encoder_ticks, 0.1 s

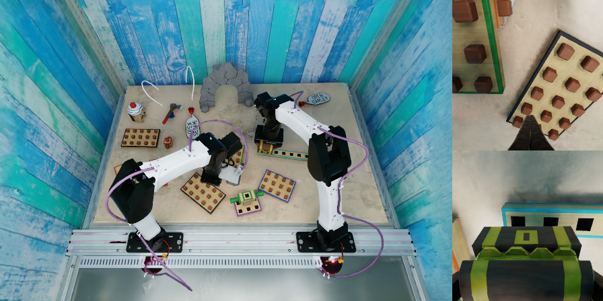R joints 26 122 102 -70 -4 35, 363 -114 72, -4 7 -100, -15 -99 -6, 59. L joints -48 96 74 -68 -6 54, 212 95 96, 7 7 -100, -98 21 -5, 0. Camera -152 25 943, 49 2 -87, 0 -100 -2
2345,3431,3209,1247,1999,2442,59,1502,3146,2892,1273,1980,2661,0

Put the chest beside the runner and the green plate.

2345,3432,3208,1256,2040,2442,18,1502,3146,2892,1273,1980,2661,0
